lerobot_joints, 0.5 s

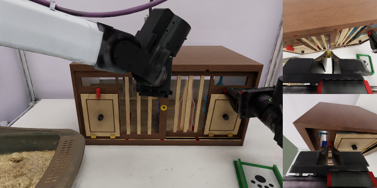R joints 6 78 19 59 4 84, 386 -249 203, 100 2 0, 0 -11 -99, 10. L joints -60 95 76 -15 -46 -25, 324 -22 232, 91 -14 -38, -15 -99 -2, 14. Camera -145 6 425, 92 2 -40, 2 -100 0
{"right_j1.pos": 5.8, "right_j2.pos": 78.4, "right_j3.pos": 19.1, "right_j4.pos": 58.8, "right_j5.pos": 4.5, "right_j6.pos": 83.9, "right_grip.pos": 11, "left_j1.pos": -59.5, "left_j2.pos": 94.9, "left_j3.pos": 76.1, "left_j4.pos": -14.6, "left_j5.pos": -45.9, "left_j6.pos": -24.7, "left_grip.pos": 16}

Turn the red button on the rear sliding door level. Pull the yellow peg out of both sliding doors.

{"right_j1.pos": 5.8, "right_j2.pos": 79.9, "right_j3.pos": 18.2, "right_j4.pos": 61.2, "right_j5.pos": 4.5, "right_j6.pos": 92.2, "right_grip.pos": 40, "left_j1.pos": -52.2, "left_j2.pos": 85.6, "left_j3.pos": 83.4, "left_j4.pos": -26.2, "left_j5.pos": -30.1, "left_j6.pos": -13.3, "left_grip.pos": 0}
